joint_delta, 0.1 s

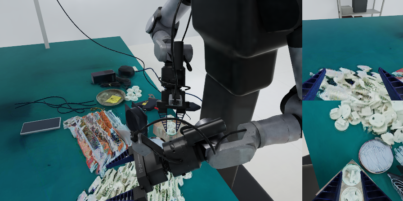R joints -26 -42 70 -130 -21 67 -77, 177 -6 57, 17 47 -87, 94 -33 0, 37. L joints 11 14 -8 -106 13 12 91, 442 210 125, 95 -16 -28, -17 -99 1, 103. Camera 465 609 611, -27 -80 -53, -95 32 0

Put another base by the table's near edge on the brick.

R502499502503502492497493
